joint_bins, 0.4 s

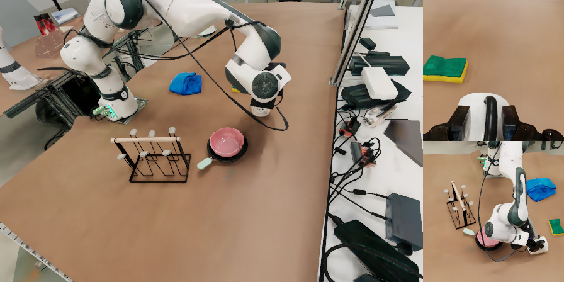R joints 13 53 -21 -73 67 96 -127, 696 201 104, -13 76 -64, 98 19 1, 36. Camera 838 -531 641, -35 56 -75, 91 41 -12

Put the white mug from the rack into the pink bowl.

166 112 108 112 90 165 156 144
